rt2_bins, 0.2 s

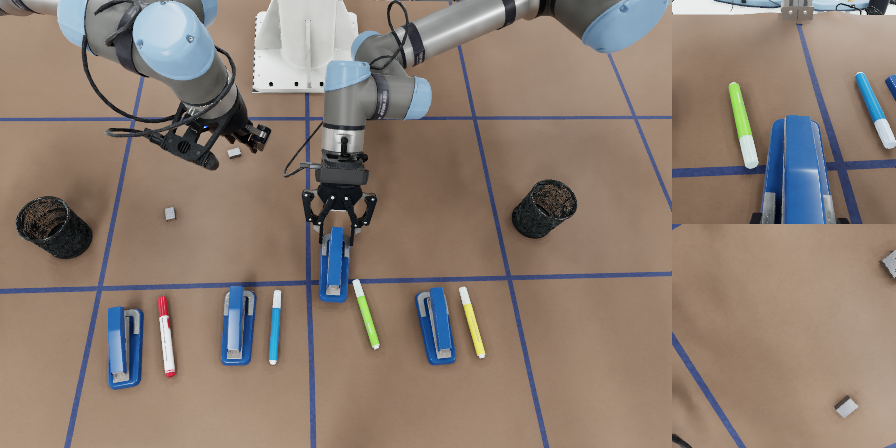R 384 -122 159, -23 12 -97, -46 -89 0, 44. L 530 44 40, 70 -7 -71, -10 -100 0, 56. Camera 852 -10 807, -42 6 -91, 5 100 5

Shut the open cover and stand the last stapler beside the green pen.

0 123 117 129 128 128 128 126 156 123 125 128 128 140 209
